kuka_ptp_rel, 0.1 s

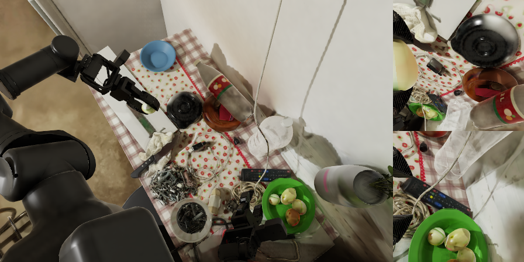R joints 21 -4 6 -136 -51 61 -38, 360 -90 157, 63 23 -74, -7 -94 -34, 52. L joints 50 58 36 -90 135 67 11, 244 388 188, 38 -64 -67, 55 -43 72, 58. Camera 194 23 1063, 15 22 -96, 82 -57 0

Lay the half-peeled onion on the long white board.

R: PTP_REL {A1 -0.21, A2 -1.69, A3 0.72, A4 0.39, A5 -1.60, A6 -1.34, A7 -1.26}
R: GRIP(51.0)
L: PTP_REL {A1 -0.24, A2 0.33, A3 -0.63, A4 0.27, A5 0.47, A6 0.04, A7 -0.16}
L: GRIP(18.1)
